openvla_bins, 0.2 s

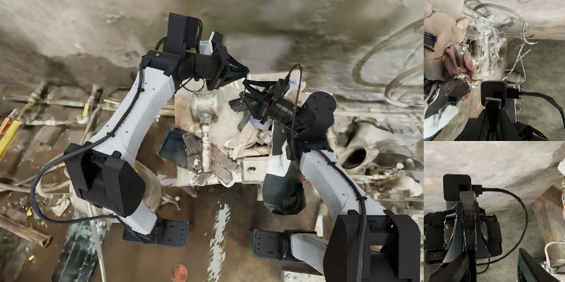R 91 -136 556, -79 -56 24, -9 50 86, 41. L 81 -183 558, 92 -3 40, 36 -41 -84, 10. Camera 745, -4 -37 -93

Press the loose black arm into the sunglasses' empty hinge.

128 128 128 128 128 128 105 128 128 128 128 128 128 0
